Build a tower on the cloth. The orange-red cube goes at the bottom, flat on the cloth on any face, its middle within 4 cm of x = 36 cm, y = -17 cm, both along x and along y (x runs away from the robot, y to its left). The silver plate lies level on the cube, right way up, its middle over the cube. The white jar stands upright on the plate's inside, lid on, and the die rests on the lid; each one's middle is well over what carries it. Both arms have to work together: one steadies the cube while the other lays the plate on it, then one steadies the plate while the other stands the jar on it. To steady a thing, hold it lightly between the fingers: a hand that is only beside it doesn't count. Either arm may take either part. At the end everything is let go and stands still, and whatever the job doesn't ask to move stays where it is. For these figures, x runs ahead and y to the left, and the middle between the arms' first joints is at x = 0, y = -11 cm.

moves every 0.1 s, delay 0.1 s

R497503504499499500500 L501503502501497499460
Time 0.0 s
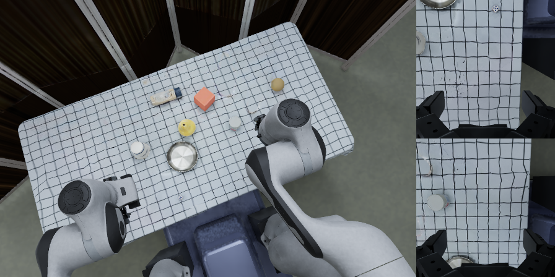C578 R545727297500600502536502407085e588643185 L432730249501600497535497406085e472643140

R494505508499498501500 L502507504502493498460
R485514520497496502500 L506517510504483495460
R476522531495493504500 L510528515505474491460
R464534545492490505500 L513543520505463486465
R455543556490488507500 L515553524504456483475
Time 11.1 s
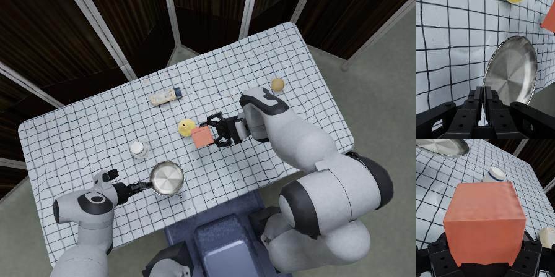C578 R495770312412545488468461587063e563644253 L445768264564573525568432526004e452636182

R514549447460520503490 L500504501
R514558444474512501490 L500504501
R513561443484506500490 L500504501
R510553450491503499490 L500504501
R508544458496501499490 L500504501
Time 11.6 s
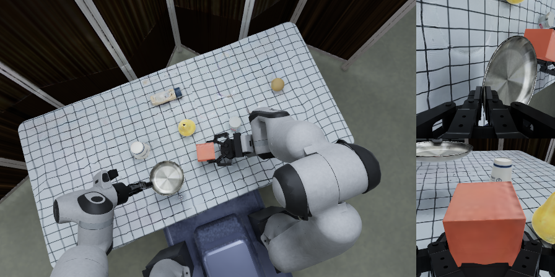C578 R498785296407537491489496599063e561649262 L445768264564573525568432526004e452636181

R506531468 L499503502
R505520476 L499503502
R505511483 L499502503
R504505487 L499500503
R504503489 L499499504
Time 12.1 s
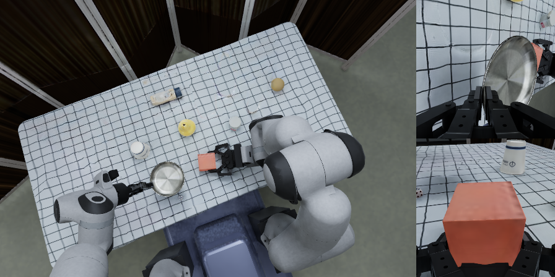C578 R499795289407536491490499599063e558655270 L445769263564573525568432527004e452636182

R504502489 L499499504
R504502489 L499499503
R504502489
R504502489
R504502490
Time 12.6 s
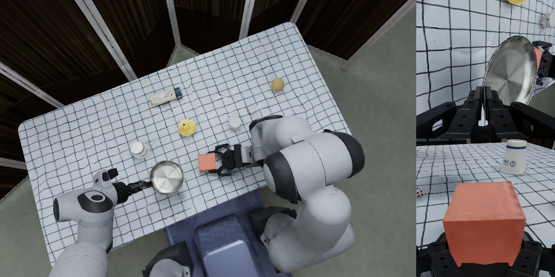C578 R500795288407537491490499599063e558655270 L444769264564573525568432527004e451636183

R503501493
R501500497
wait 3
L506501501
L511502504
L526504510
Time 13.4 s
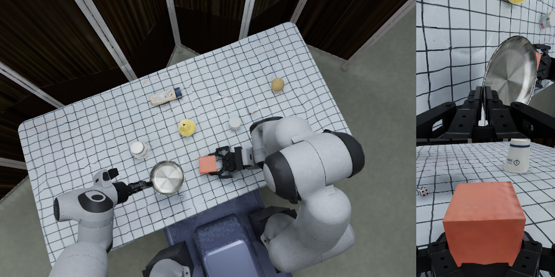C578 R500796286407537491490499599063e558655270 L445769264564573524568432526004e452636183

L538506515
L556509522
L568511525
L573513525
L573513524
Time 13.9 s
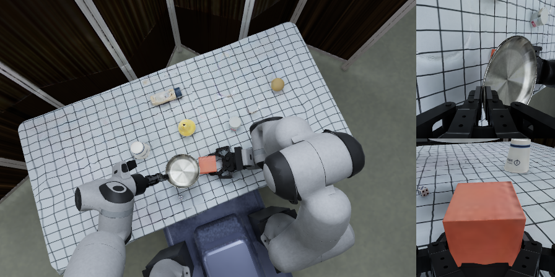C578 R500796286407537490489499599063e558655269 L462771272565573524568431524004e454636187

L559516520
L546517520499497500496
L525519516499497500496
L509521512500496500496
L499519509500496500496
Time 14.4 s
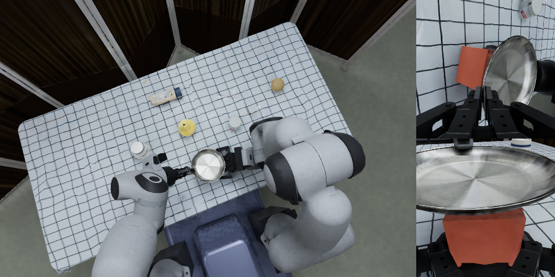C578 R500796286408537490489499599063e558655269 L485776278565573522568432525004e459638194

L495516506501497501496
L495510505502498501496
L495505505503498501496
L495504504502498501496
L495504503502498501496
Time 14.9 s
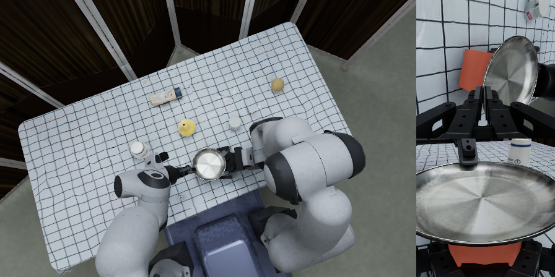C578 R500796286408537490489499599063e558655269 L485779279565573522568432526004e459639199

L495504503502498501496
L495504502502498501496
L495503502
L496503501
L496503500
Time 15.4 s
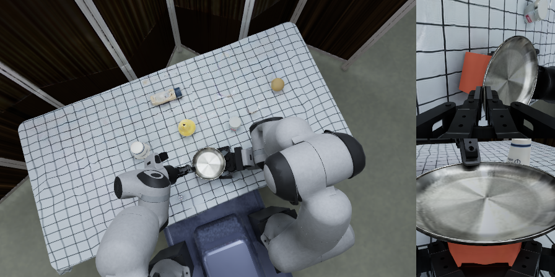C578 R500796286408537490489499599063e558655269 L485780280564573524568431526004e458639200

L497502499
L497502499
L497502499
L498502499
L498502499
L498502499
L498502499
L498502499
L499502498
L499502498
L500502498
L500502498
L500502498
L500502498
L500502498
L500501498
L500501498
L500501498499500500514
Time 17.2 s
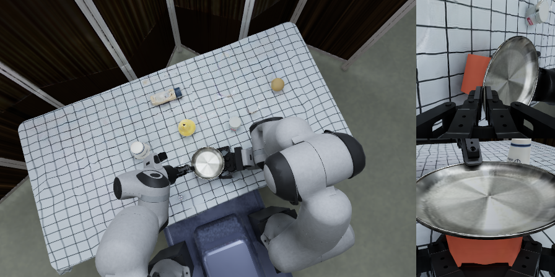C578 R500796286408537490489499599063e558655269 L484780280564573525568431526004e458639200

L500501498499500500508
L500501498499500500508
L504497500
L506492502
L506489504502501498500
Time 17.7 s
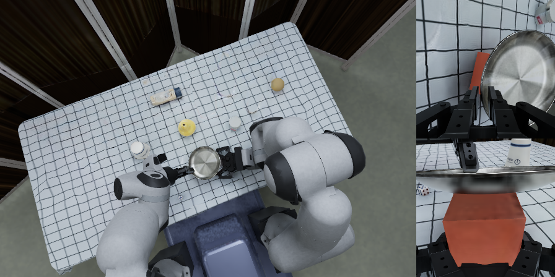C578 R500796286408537491489499599063e558655269 L482783279562574524569433529012e458640202

L506489504502501498500
L505489504
L503491503
L501493501
L501496499
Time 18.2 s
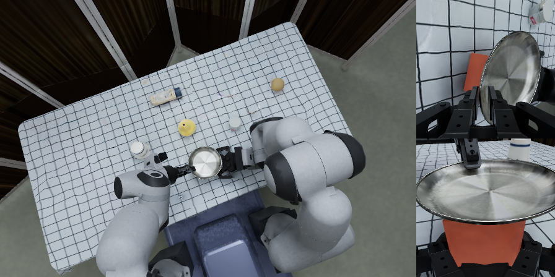C578 R500796286408537491490499599063e558655269 L484781280564573524568432527012e458640201

L500499498
L500501497
L500501497
L500501497
R499500499499499500522 L500501497499500500488
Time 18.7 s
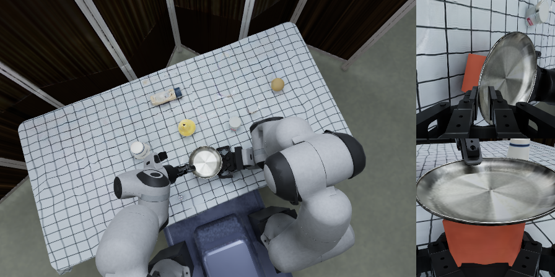C578 R501796286408537491490499599063e558655269 L484780280564573525568431526012e458639200

R499500499499499500522 L500501497500500500488
R499500499499500500522 L500501498500500500490
R500500499499500500515
hold
hold
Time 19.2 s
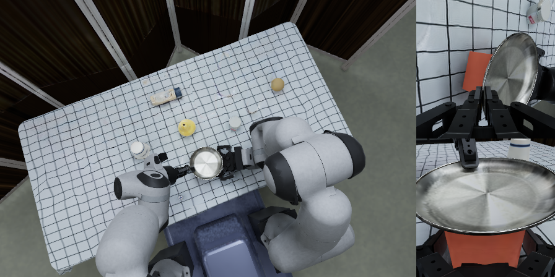C578 R500796286408537491489499599084e558655269 L484781280564573524568432527004e458639200

hold
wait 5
R506499500
R512497501
R528491502
R542485504501499500500
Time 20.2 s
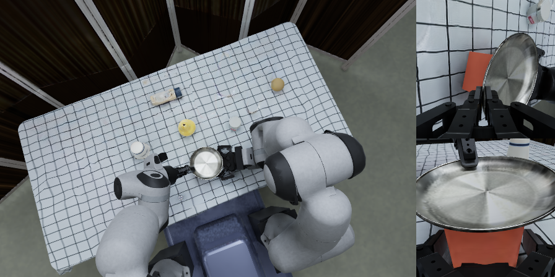C578 R501796286408538490489500599084e559654269 L484781280564573524568432527004e458639200

R551479506511496496500
R553473507520493492500
R547469508530487486500
R540467508537481481500
R532465510539476479500
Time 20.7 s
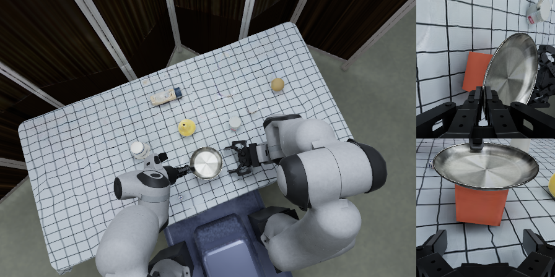C578 R519793291414550490480485597084e565649262 L484781280564573524568432526004e458639200

R526464513539473478500
R520466517537469478500
R517470520536467478500
R512478524533464477492
R510486527530463477492
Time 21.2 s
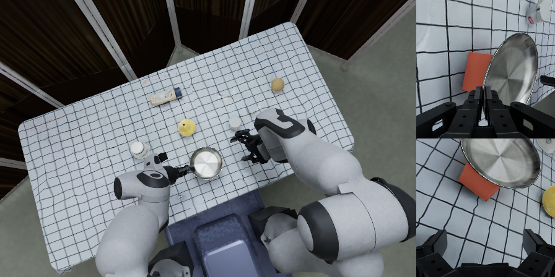C578 R529782301436576492441458569084e571638240 L484781280564573525568431526004e458639200

R505494532527461476492
R502500537524459476500
R498505540521458476500
R496510542517458475500
R495516542513460475500
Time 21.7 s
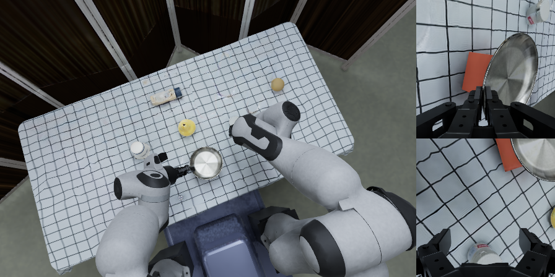C578 R531777314467594497407467516076e570637235 L484780280564573525568431526004e458639200

R494520542509461476500
R493521540506467479500
R494520538503473482500
R496518532501482488500
R499516525499488492500
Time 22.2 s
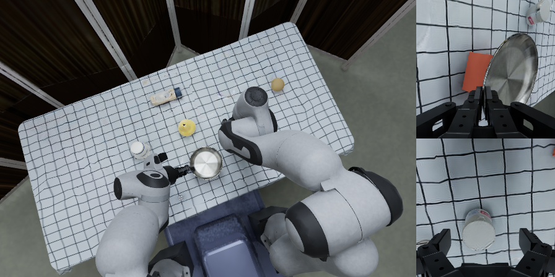C578 R529779327494600502405495471076e564640244 L484781280564573525568431526004e458639200

R503512515497494495500
R505510508497496496500
R505507503497497497500
R505506501497497497500
R505506500497497497500
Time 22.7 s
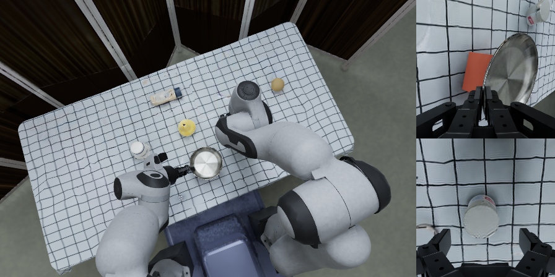C578 R528781333497600502406498466076e561642249 L484781280564573525568431526004e458639200

R505507500497497497500
R503506500498497498500
R502506501
R500504501
hold
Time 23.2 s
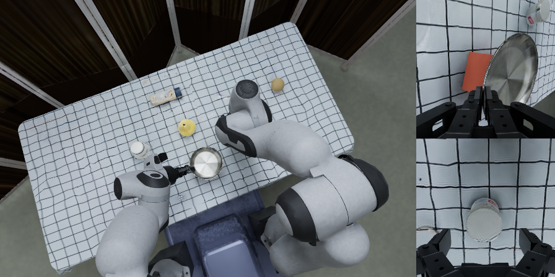C578 R529782332500600500407500464076e561643250 L484781280564573525568431526004e458639200

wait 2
R500498499
R501498499
R501498499
R501498499
R500498498
R500498498
R500498498
R500505499
R500511499
R500524500
R500536500
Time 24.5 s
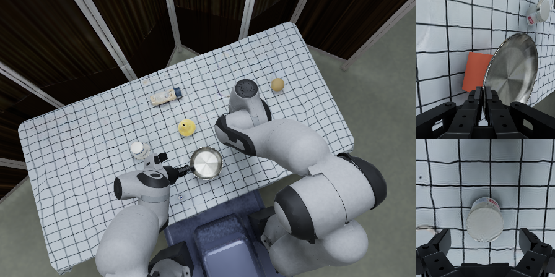C578 R529783333500600500407500463076e560644252 L484781280564573525568431526004e458639200

R499538502
R499536503
R497525504
R496515505
R495507506502501502500
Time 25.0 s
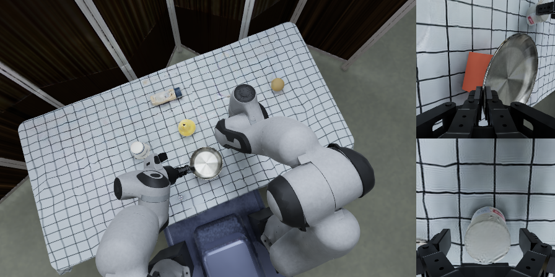C578 R530793332502600498407501462076e557647257 L484781280564573525568431526004e458639200

R494504506502501502500
R495504506502501502500
R495505504
R496505502
R497505500
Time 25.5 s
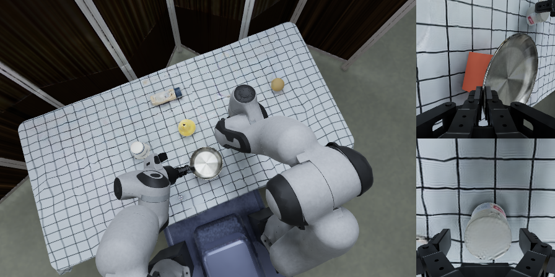C578 R530793333501600500407501463076e557647258 L484781280564573525568431526004e458639200

R497503500
R498501500
hold
hold
hold
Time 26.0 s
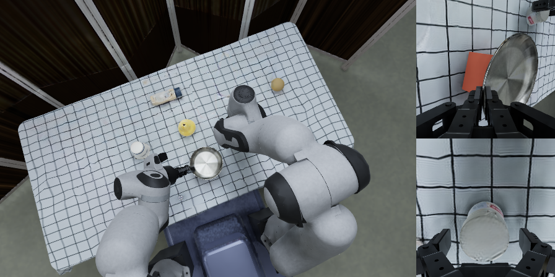C578 R529794333500600500407500463076e556648259 L484781280564573525568431526004e458639200

hold
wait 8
R500499499500500500460
R500499499500500500460
R501499499500500500460
R501499499500500500469
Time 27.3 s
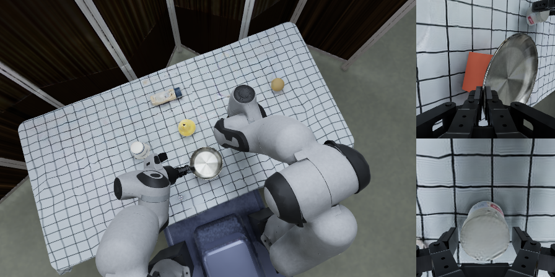C578 R529794333500600500407500463057e556648259 L484781280564573525568431526004e458639200

R501500498500500500477
R500500498500500500477
R500500498500500500477
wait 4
R499494496
R497488493
R492472485500493500490
R487457477500486500490
R481441467500470500490
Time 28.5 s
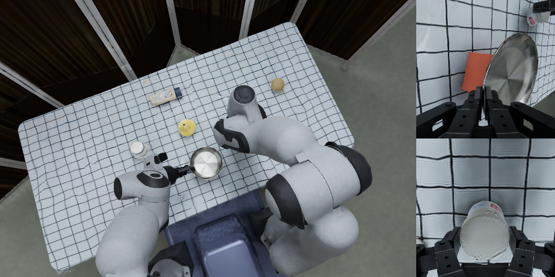C578 R527792332499600500408499461053e558647256 L484781280564573525568431526004e458639200

R479431459500457499490
R476434449501448499490
R474442442502445498490
R472459436503444497490
R469473432503443497490
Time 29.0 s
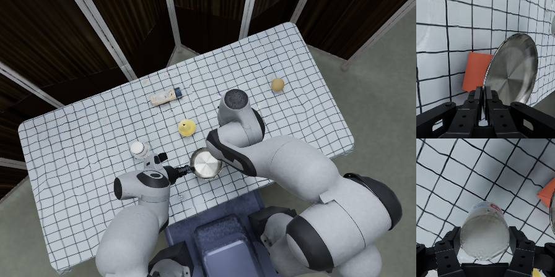C578 R516772317497600499443497418053e564638238 L484781280564573525568431526004e458639200

R468487431503445497490
R468495432502446497490
R471506441502461497490
R475514450502476498490
R484521470502488499490
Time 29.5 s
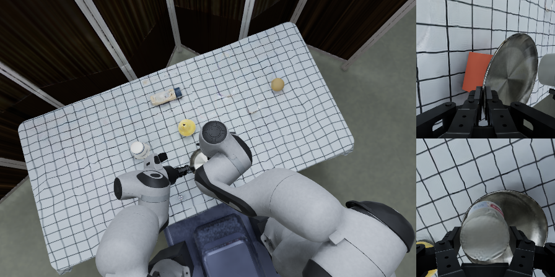C578 R502769292499600498504498400053e568636225 L484781280564573525568431526004e458639200

R492526486502494500490
R497524498
R498521504
R496515506
R495510506
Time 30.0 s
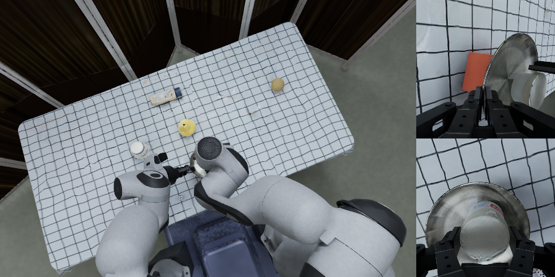C578 R500775284499600499511499401053e566636226 L484781280564573525568431526004e458639200

R496506507
R496504507
R496503507
R496503507
R496503506
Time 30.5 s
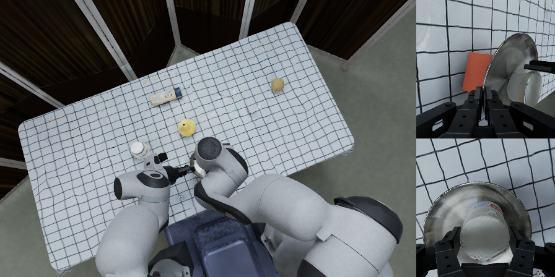C578 R500777285499600499511499401053e565636227 L484781280564573525568431526004e458639200

R497503506
R497503505
R498503504
R498503502
R499503500
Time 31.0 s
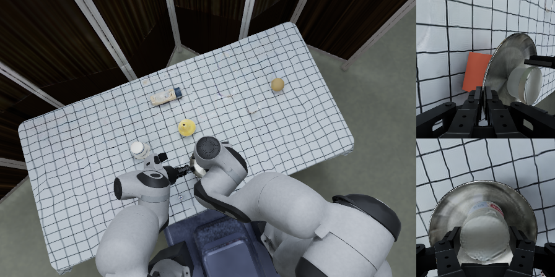C578 R499777286499600500512500401053e564636228 L484781280564573525568431526004e458639200

R500503499
R500503498
R500503498
R500503498
R500503498
R500503498
R500502498
R500502498
R500502498500501499521
R500503498500501499521
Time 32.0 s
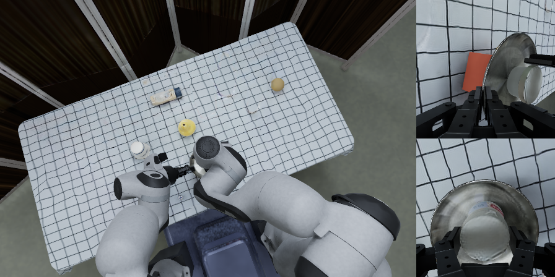C578 R499777287499600500512501401053e564637228 L484781280564573525568432527004e458639200

R500502498500501499521
R500502498500501500515
hold
R500496499
R500495499
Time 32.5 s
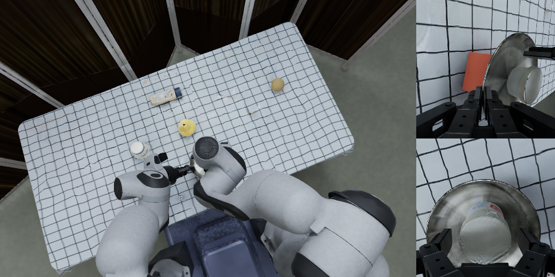C578 R499779286500600500511500401074e562637230 L484781280564573525568432526004e458639200

R500495499
R501495499
R501496498
R501496498
R502496498
R502490498
R502484498
